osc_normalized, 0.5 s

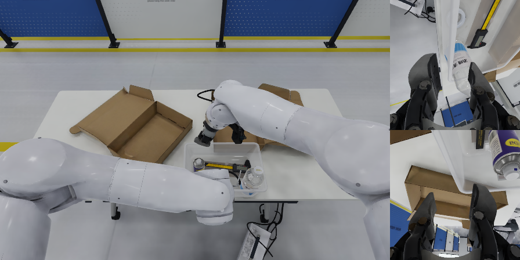R 560 5 146, 17 25 -95, -96 26 -10, 47. L 364 -59 141, 35 -20 -91, 94 9 34, 39. Camera 148 23 780, 58 2 -82, 1 -100 -1

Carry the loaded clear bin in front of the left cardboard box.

[-0.005, 0.041, -0.013, -0.006, -0.018, 0.048, 0.22, -0.017, -0.073, -0.021, 0.006, 0.004, 0.079, 0.37]
